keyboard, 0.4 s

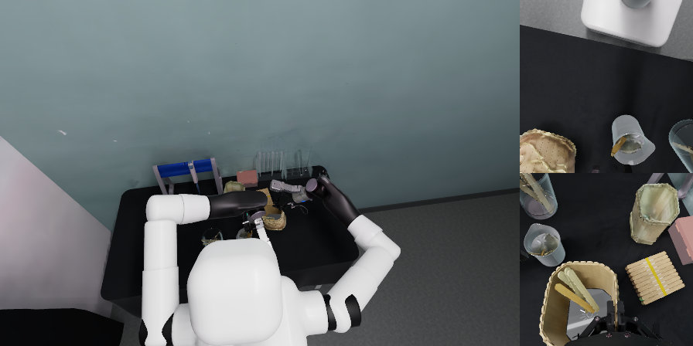R 59 1044 626, -65 74 16, 13 -10 99, 3. L -41 1046 504, -4 99 11, -93 0 -36, 31. Camera 1213, -1 79 62, 100 1 0

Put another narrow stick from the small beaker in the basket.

R> x3 L> a7 f10 s6 i1 e7 j4
